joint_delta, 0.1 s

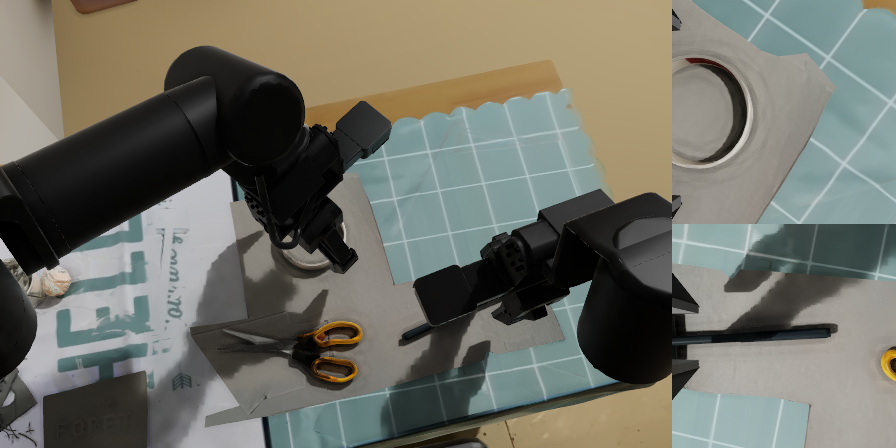R joints -63 -58 92 -143 11 75 66, 295 -182 52, 2 2 -100, 98 18 2, 35. L joints -83 16 -98 -76 112 73 31, 416 27 25, 2 -3 -100, -81 -59 0, 107. Camera 160 39 756, 34 -7 -94, -19 -98 0

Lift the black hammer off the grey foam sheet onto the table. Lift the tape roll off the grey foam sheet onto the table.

R488509512509504494510499 L494482491523483506472500
